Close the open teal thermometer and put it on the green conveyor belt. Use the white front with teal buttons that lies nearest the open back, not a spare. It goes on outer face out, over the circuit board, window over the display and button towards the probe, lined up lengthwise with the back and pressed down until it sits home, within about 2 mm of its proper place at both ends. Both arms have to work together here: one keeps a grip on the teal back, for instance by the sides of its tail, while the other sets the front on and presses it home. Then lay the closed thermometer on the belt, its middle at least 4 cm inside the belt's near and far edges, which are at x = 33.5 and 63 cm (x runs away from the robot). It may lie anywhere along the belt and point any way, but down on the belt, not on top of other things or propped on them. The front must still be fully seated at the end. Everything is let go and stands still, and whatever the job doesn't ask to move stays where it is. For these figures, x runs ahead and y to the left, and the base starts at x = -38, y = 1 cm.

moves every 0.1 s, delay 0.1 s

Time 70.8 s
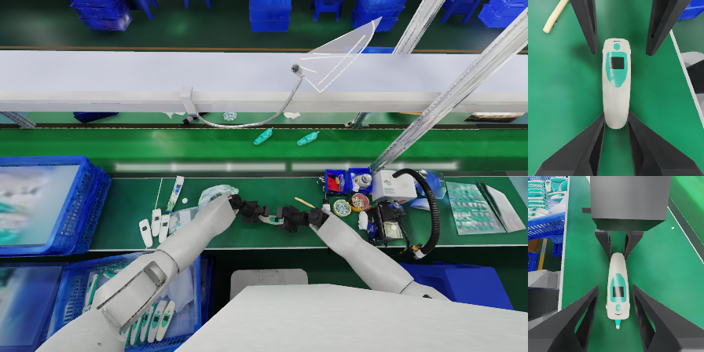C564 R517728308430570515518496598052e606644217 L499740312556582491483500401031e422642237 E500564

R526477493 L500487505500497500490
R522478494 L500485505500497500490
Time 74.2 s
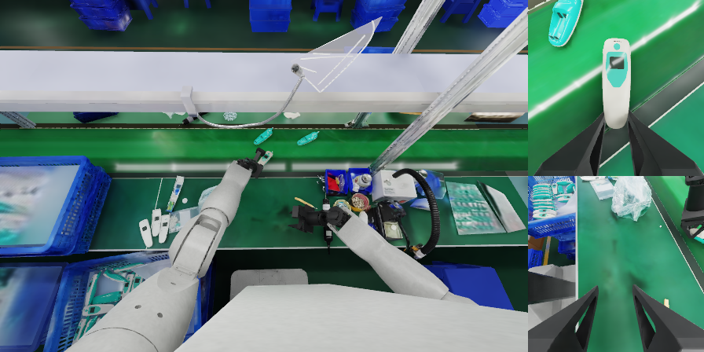C564 R529717306431570515518497598052e619638212 L496739382531583546582501443031e463638265 E500564

L500506504500498500490
L501505504
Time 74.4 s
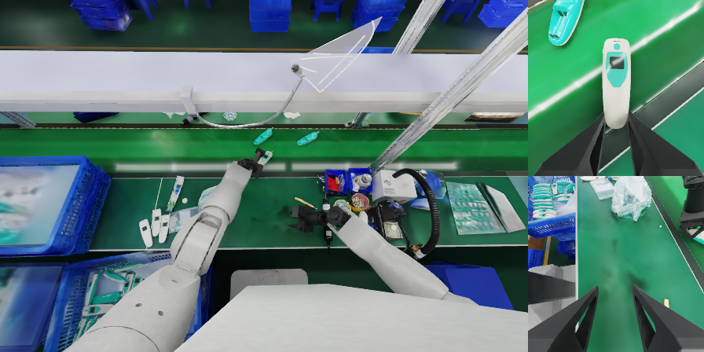C564 R529717306431570515518497598052e619638212 L495740382531583547583501444031e464637267 E500564

L502504504501498499490
L501501503
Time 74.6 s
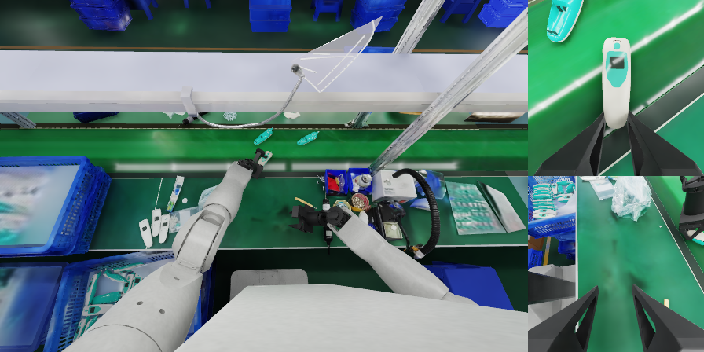C564 R529717306431570515518497598052e619638212 L495741383530583547583501445031e465636268 E500564

hold
hold
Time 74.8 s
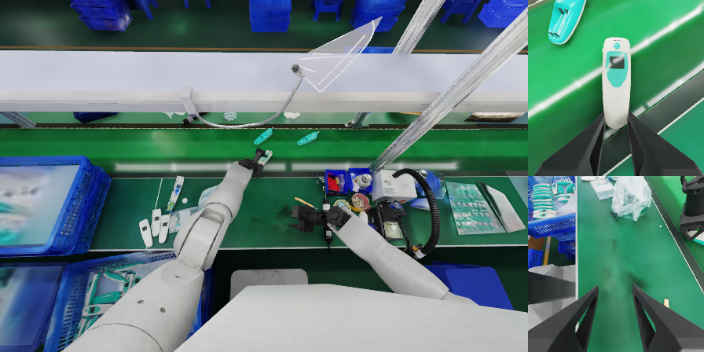C564 R529717306431570515518497598052e619638212 L496741384530582548584501445031e466635269 E500564

hold
L499500501500500500519
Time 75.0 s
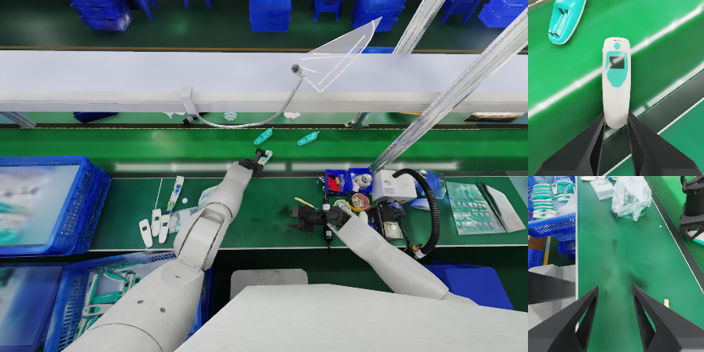C564 R529717306431570515518497598052e619638212 L496741384530582548584501445031e466635269 E500564

L500500501500500500519
L500500500500500500513
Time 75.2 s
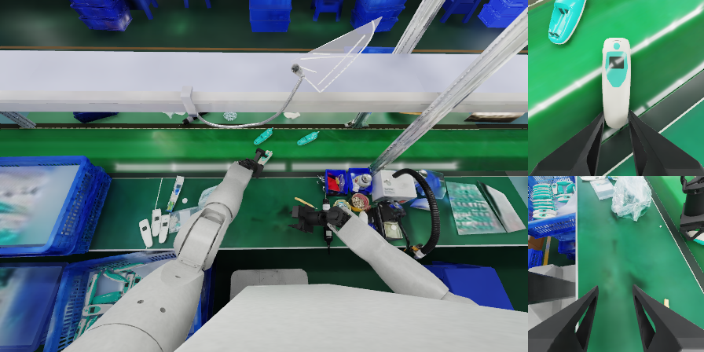C564 R529717306431570515518497598052e619638212 L496741383530582548584501445042e466635269 E500564

hold
hold
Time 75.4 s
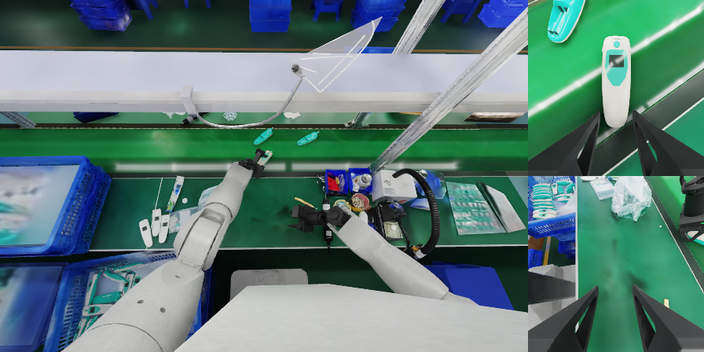C564 R529717306431570515518497598052e619638212 L495742383530582548584501445048e465636269 E500564

hold
L498491497
L496482494
L491471486
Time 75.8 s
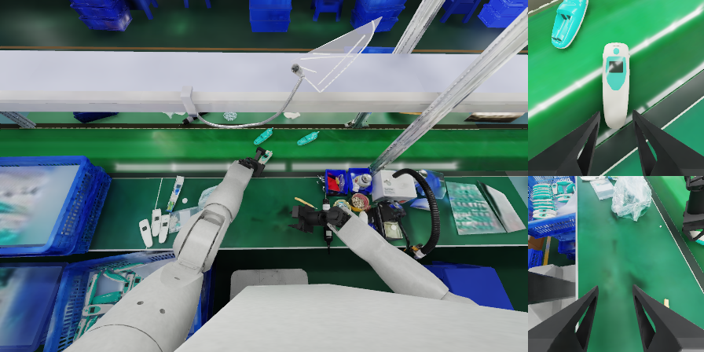C564 R529717306431570515518497598052e619638212 L497737385531582549584501445048e464637267 E500564

L481470475
L478477473
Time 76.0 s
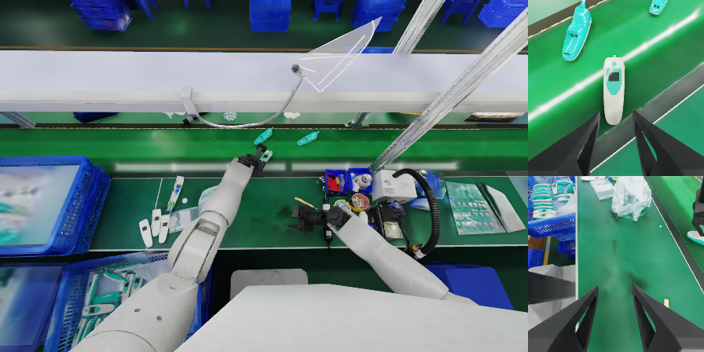C564 R529717306431570515518497598052e619638212 L496730383531581549584501445048e460641260 E500564

L483481478
L492491489
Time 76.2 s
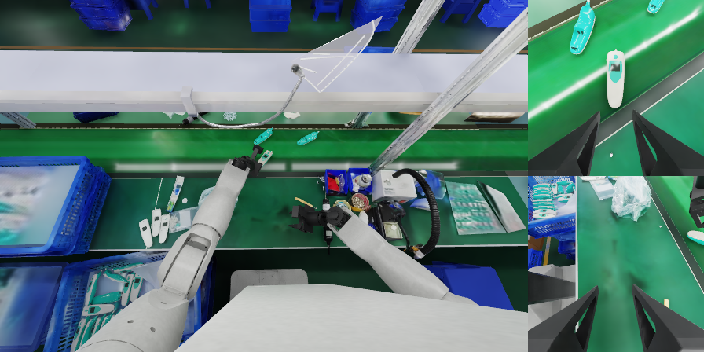C564 R529717306431570515518497598052e619638212 L492726378530582549584501445048e455644252 E500564

L497498496
L502499500
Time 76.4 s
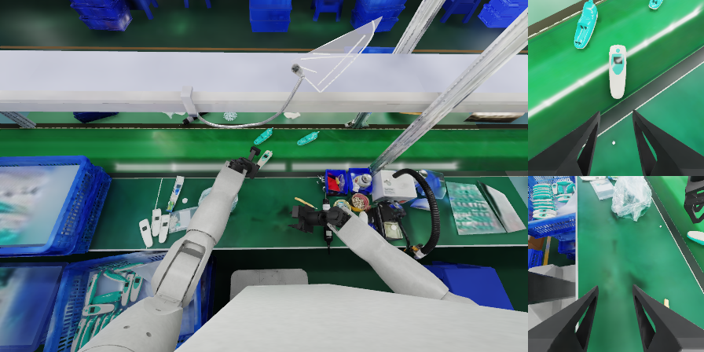C564 R529717306431570515518497598052e619638212 L490726375530582549584502446048e452645249 E500564

hold
hold
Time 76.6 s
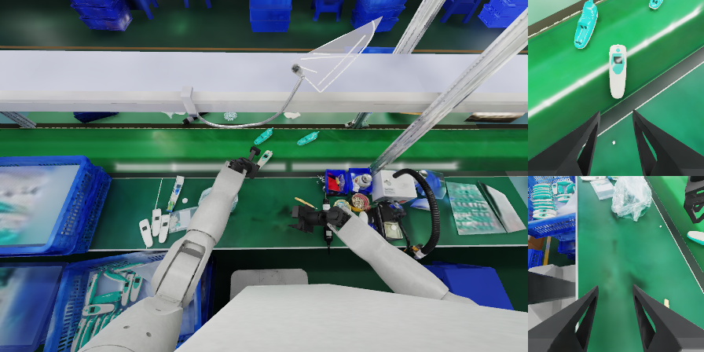C564 R529717306431570515518497598052e619638212 L490726375530582549584502446048e452645249 E500564

L502499500
hold
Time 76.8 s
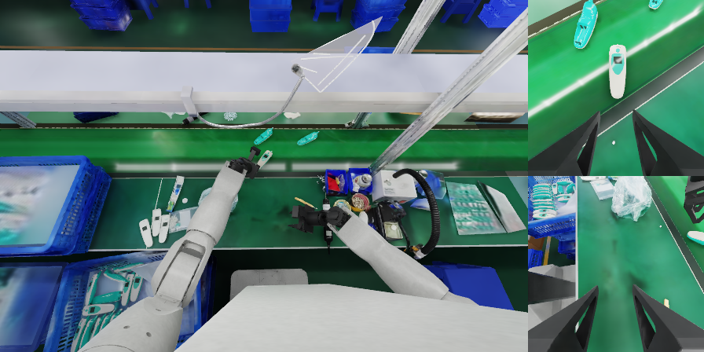C564 R529717306431570515518497598052e619638212 L490726375530582549584502446048e452645249 E500564

hold
hold
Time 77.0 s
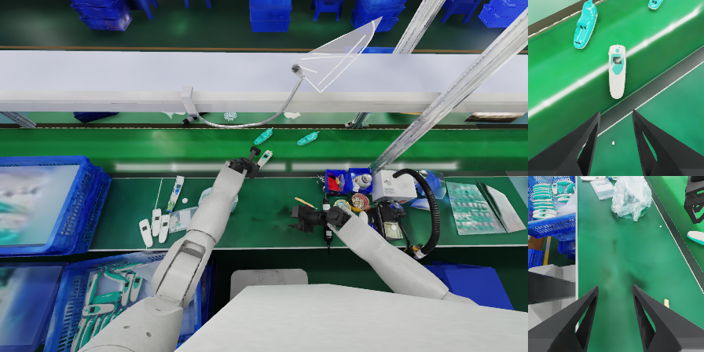C564 R529717306431570515518497598052e619638212 L490726375530582549584502446048e453645249 E500564

hold
hold
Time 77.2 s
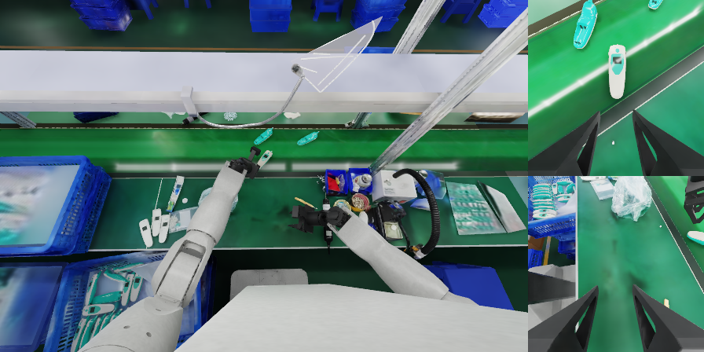C564 R529717306431570515518497598052e619638212 L490726375530582548584502446048e453645249 E500564

hold
hold
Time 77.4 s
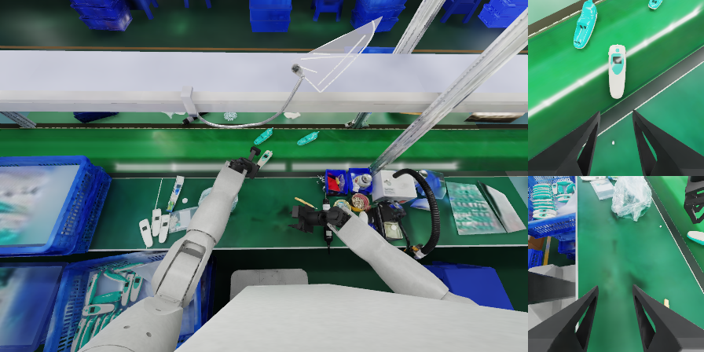C564 R529717306431570515518497598052e619638212 L490726375530582548584502446048e453645249 E500564

hold
hold
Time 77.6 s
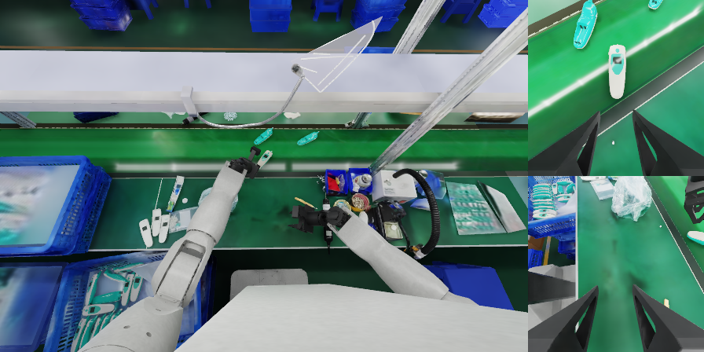C564 R529717306431570515518497598052e619638212 L490726375530582548584502446048e453645249 E500564

done
